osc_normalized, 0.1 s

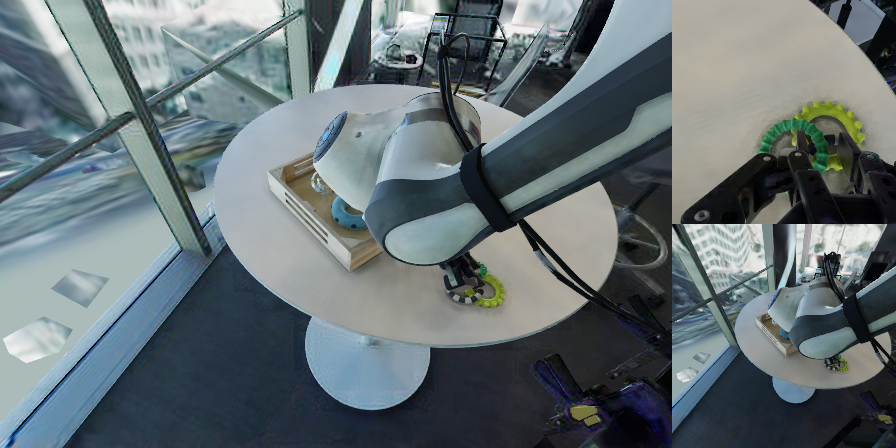R 449 170 34, -38 -60 -71, -84 54 0, 30. Camera 290 524 479, 60 -34 -73, -48 -88 1

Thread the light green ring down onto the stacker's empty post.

[0.000, 0.000, 0.000, 0.000, 0.000, 0.000, 0.99]
